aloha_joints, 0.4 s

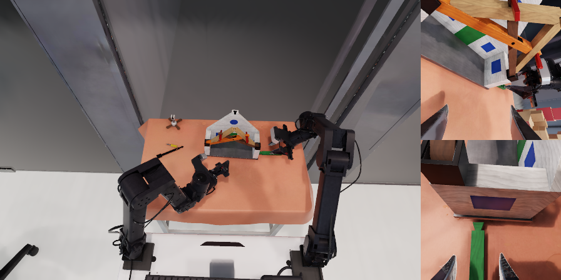R joints -4 135 100 -56 -44 -97, 442 -224 42, 0 69 -72, 100 1 1, 37. L joints -50 107 28 63 -17 -63, 312 0 101, 80 -52 -30, -5 -56 83, 59. Camera -172 36 991, 57 2 -82, 3 -100 0
[-0.879, 1.864, 0.495, 1.104, -0.302, -1.108, 0.72, -0.072, 2.355, 1.743, -0.984, -0.776, -1.694, 0.45]

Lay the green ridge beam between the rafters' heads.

[-0.879, 1.864, 0.495, 1.104, -0.302, -1.108, 0.73, -0.073, 2.360, 1.743, -0.997, -0.800, -1.712, 0.46]
